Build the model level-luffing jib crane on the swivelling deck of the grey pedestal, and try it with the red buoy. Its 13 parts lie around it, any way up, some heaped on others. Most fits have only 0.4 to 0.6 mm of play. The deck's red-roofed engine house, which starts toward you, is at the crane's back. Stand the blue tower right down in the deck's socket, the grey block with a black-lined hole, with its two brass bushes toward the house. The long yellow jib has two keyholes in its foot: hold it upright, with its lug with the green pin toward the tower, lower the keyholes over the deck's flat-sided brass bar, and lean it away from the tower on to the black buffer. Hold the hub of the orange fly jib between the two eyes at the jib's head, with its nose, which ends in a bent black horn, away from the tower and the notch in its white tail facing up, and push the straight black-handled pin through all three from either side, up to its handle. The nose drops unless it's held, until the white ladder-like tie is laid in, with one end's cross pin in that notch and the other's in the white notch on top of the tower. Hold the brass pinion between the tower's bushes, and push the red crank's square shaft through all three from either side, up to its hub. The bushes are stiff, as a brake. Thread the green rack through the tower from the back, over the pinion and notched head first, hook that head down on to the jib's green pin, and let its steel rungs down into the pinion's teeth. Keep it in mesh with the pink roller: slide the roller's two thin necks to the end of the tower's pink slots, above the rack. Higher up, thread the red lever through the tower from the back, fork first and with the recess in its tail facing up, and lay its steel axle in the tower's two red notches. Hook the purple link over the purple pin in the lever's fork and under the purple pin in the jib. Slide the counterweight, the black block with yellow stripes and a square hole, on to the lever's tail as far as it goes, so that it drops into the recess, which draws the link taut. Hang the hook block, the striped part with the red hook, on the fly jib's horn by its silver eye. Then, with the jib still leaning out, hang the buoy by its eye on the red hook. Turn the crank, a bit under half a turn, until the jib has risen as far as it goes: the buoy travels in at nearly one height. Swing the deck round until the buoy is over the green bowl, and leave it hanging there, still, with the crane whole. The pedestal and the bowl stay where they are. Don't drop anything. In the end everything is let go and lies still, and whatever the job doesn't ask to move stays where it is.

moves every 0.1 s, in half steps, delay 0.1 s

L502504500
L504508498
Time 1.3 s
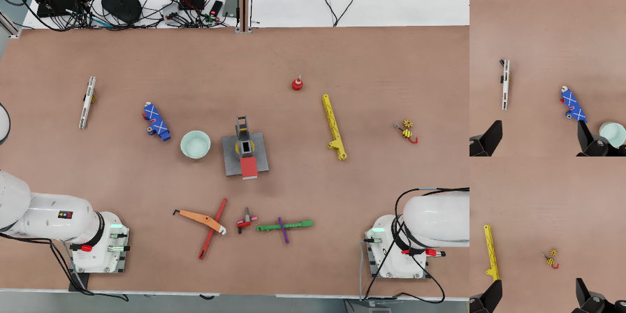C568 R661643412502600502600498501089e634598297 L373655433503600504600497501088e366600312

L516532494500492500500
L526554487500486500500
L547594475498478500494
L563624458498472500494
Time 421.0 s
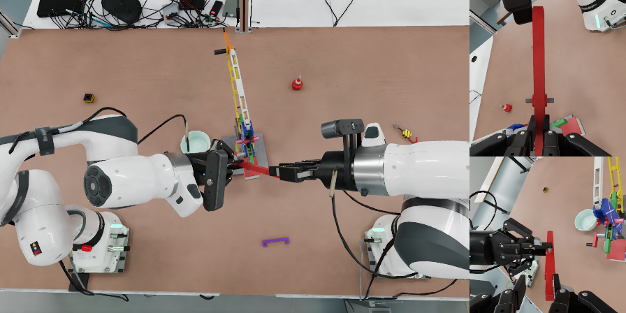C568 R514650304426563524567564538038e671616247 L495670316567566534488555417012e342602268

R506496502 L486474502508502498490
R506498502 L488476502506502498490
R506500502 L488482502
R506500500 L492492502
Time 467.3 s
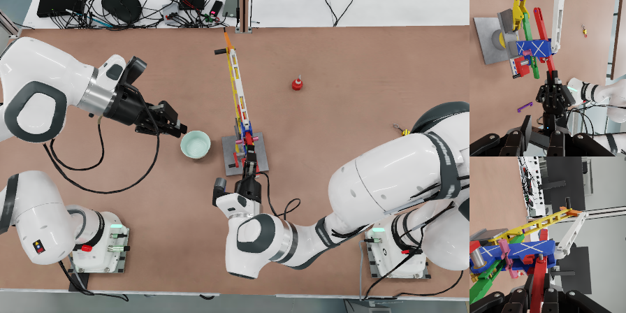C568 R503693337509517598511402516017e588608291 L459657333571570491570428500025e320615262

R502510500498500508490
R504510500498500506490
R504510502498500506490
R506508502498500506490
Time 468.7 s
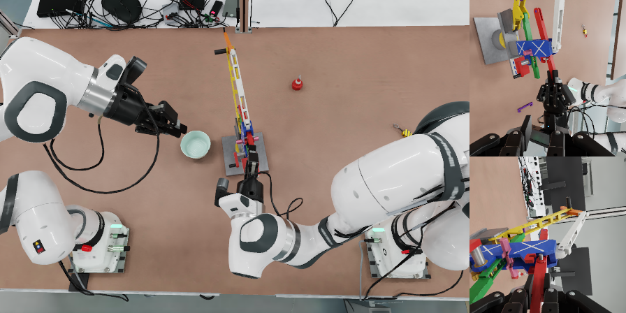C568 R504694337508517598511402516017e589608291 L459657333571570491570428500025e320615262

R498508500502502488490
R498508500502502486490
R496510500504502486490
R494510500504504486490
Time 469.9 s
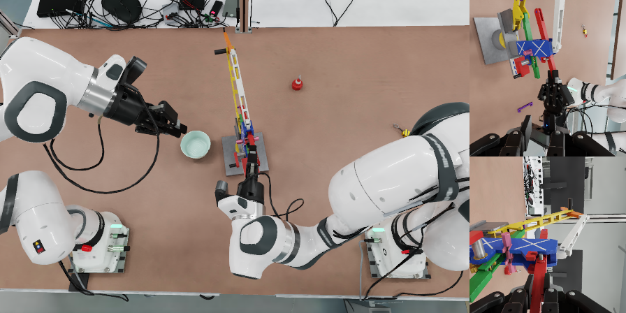C568 R505694337509515599501401515017e588608291 L459657333571570491570428500025e320615262

R486516498
R486518498
R490520500
R494518500
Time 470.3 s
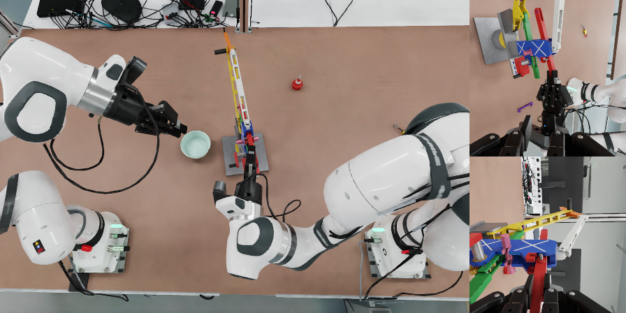C568 R503694337510514599500401514017e586610292 L459657333571570491570428500025e320615262

R498510500
hold
hold
R500494500
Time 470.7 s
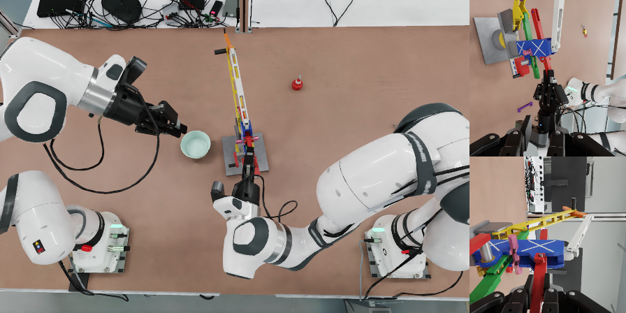C568 R503697337512514598499401514017e584612293 L459657333571570491570428500025e320615262

R500494500
R500494500
R500494500
R500494500
R500494500
R500494500
R500494500
R500494500
R500494500
R500494500
R502496498
R502498498
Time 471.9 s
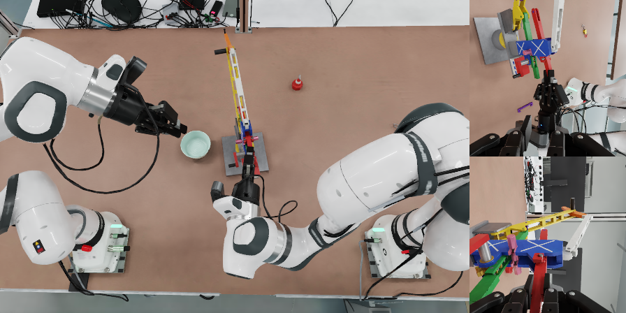C568 R503696337511514598500401514017e584612293 L459657333571570491570428500025e320615262

hold
hold
hold
R502504500
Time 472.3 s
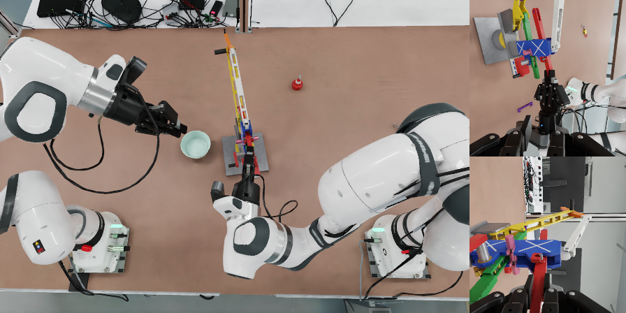C568 R503696337511514598500401514017e584611293 L459657333571570491570428500025e320615262

R502504500
R500504500
R500504500
R500504500
R500506500
R500506502498500498490
R500508502494500498490
R498508502492500498490
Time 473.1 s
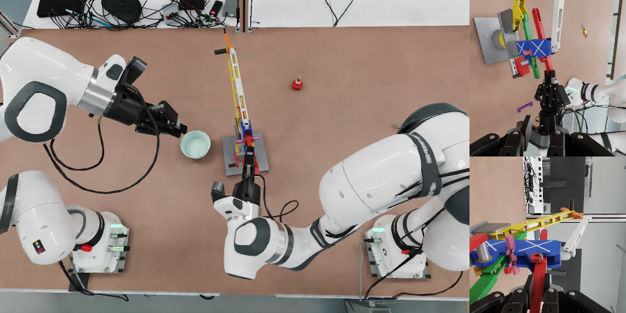C568 R503696337511514598499401514017e585611293 L459657333571570491570428500025e320615262

R498508502492500498490
R498508502490502498490
R498508502490502498490
R498510502492502500490
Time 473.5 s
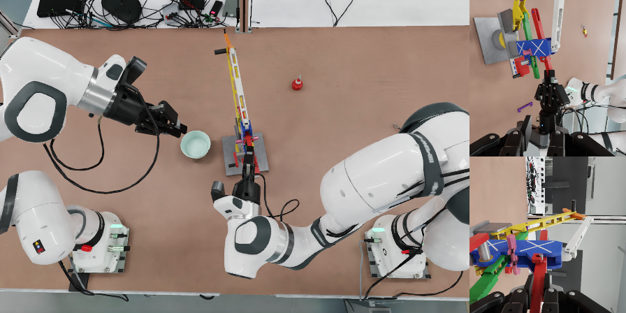C568 R503696338510515598498401515017e585611293 L459657333571570491570428500025e320615262

R498510502492502500490
R498510502494502500490
R498510502494502500490
R498510502494502500490
R498510502494502500490
R498510502494502500490
R498510502494502502490
R498510502494502502490
R498510502494502502490
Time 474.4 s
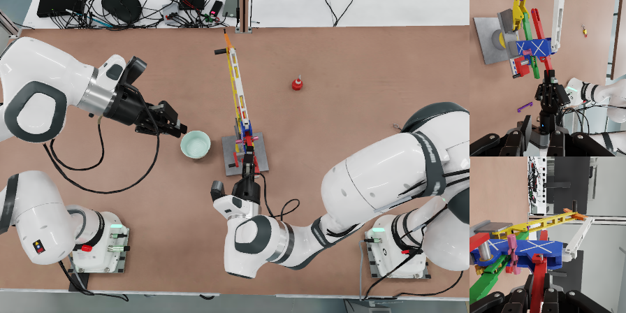C568 R503696338510516598497401516017e586610293 L459657333571570491570428500025e320615262

R498510502492502502490
R500506502492502502490
R500504504490502502490
R500502504488500502490
R500500504488500502490
R500502504490500502490
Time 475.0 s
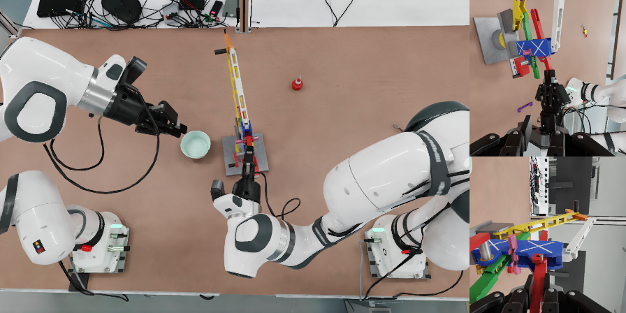C568 R503696338510518598497402519017e587609292 L459657333571570491570428500025e320615262

R500502504492500502490
R500506502494502500490
R502508502
R502510502
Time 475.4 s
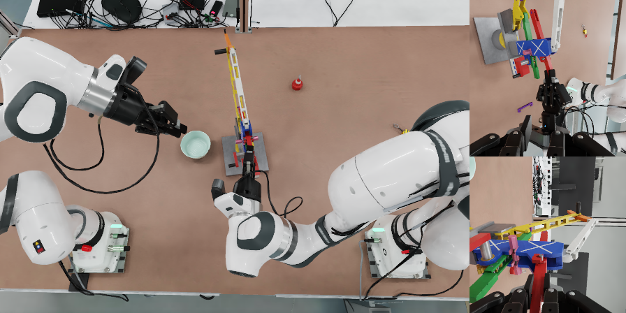C568 R502696338509520598497402520017e588608292 L459657333571570491570428500025e320615262

R502512502498502500490
R502512502
R502514500
R502512502
R502510502
R500510502
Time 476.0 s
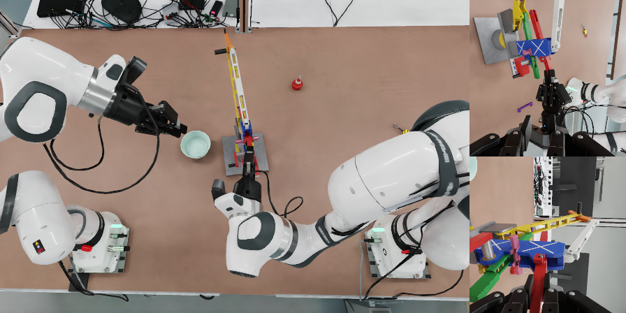C568 R503696338508521598497402521017e588608292 L459657333571570491570428500025e320615262

R500510502
R500510502
R500510502
R500510502
R500508502
R500508502
R500508502
R498504502
R496502502500498500490
R496502500500498500514
R496502500500498500509
R496502500500498500509
hold
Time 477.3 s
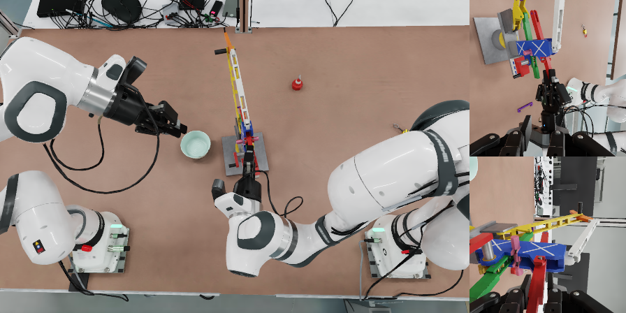C568 R503697338509521597497402521025e588609292 L459657333571570491570428500025e320615262

R496496498
R494492498
R494492498
R496492498
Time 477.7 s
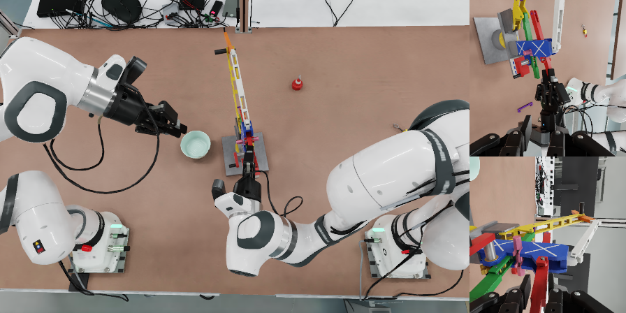C568 R502697338508521597496402521026e588609293 L459657333571570491570428500025e320615262

R498494498
R500494500
R502496500
R502496502
R502496500
R502496500
R502496500
R502496500
R502496500
R502496500
R502496500
R502496500
R502496500
R502496500
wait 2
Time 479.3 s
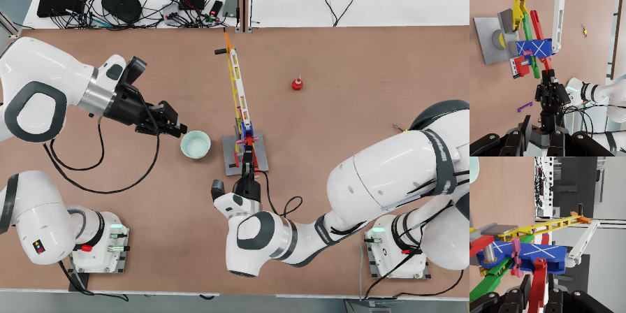C568 R502697338508521598497402521026e588609292 L459657333571570491570428500025e320615262

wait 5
R502502496
R502498486
R501496476
R501492458498502502500
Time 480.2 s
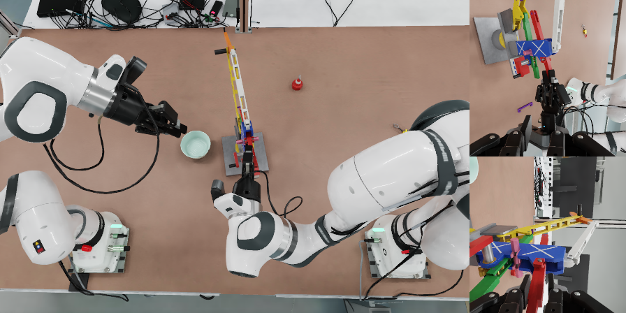C568 R502696337507521598497402521026e588609292 L459657333571570491570428500025e320615262

R502488442496506502500
R508486426488518512500
R511484414479528523500
R515486412465540537500
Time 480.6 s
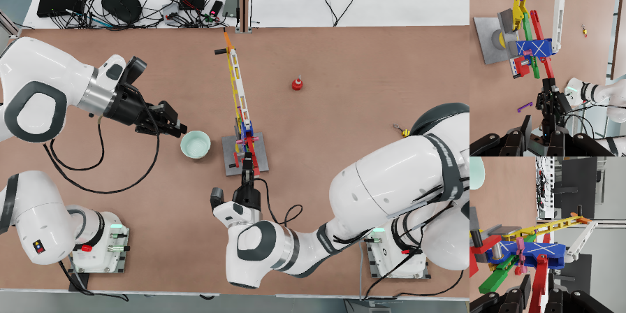C568 R501695330508524597501403524026e588608291 L459657333571570491570428500025e320615262

R517488413455548547500
R526496431448554556500
R529504449444556562500
R531508473444556568500
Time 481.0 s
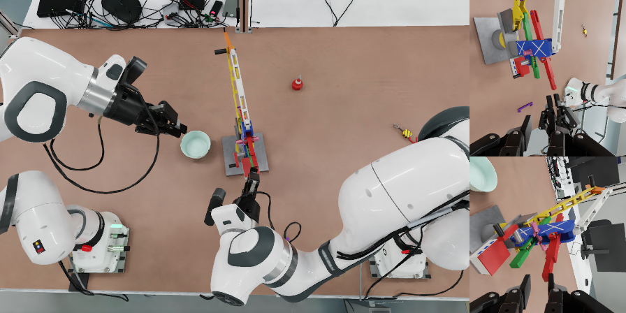C568 R504694317520547586530413540026e592606287 L459657333571570491570428500025e320615262

R534506489446556572500
R534498499452556573500 L500502500
R536490507460558573500 L502502498
R534476515466560575500 L512508490504508506500
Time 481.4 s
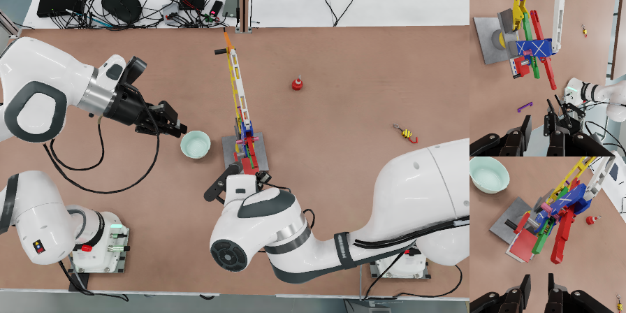C568 R506697314518577561568446549026e606600280 L459657333571570491570428500025e320615263

R529466521468560577500 L522514483508516512500
R523452529470562579500 L545528461519534523500
R519442535470562579500 L566540444527548533500
R517432540470562579500 L586554427535564541500
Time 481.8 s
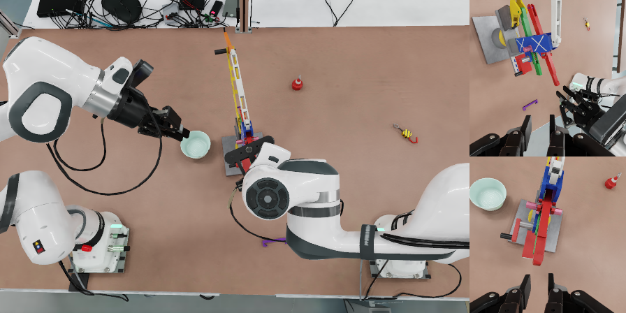C568 R509693318502591542594485530026e621598265 L461659329567573488572432490025e323612264

R513426538470562581500 L598564419539572547500
R515418542470560581500 L607574413543578549507
R519414543470560581500 L613582413543580549507
R527410547470558579500 L621592412543580545510
